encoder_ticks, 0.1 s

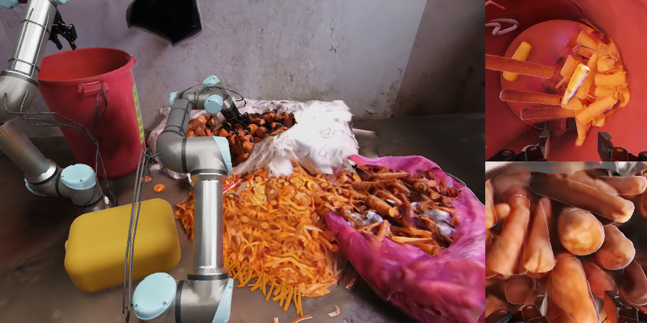R joints -39 -144 -37 -86 62 -167, 737 178 203, 41 -26 -88, 51 -74 45, 64. L joints 132 -105 65 -67 -89 -3, 180 666 614, 20 20 -96, -71 71 0, 56. Camera -88 -784 982, 52 61 -61, 76 -65 0
1606,410,1632,1071,2749,148,64,3547,854,2790,1286,1034,2016,56

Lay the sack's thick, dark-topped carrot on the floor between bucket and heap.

1599,401,1617,1093,2749,141,64,3547,854,2790,1286,1034,2016,56
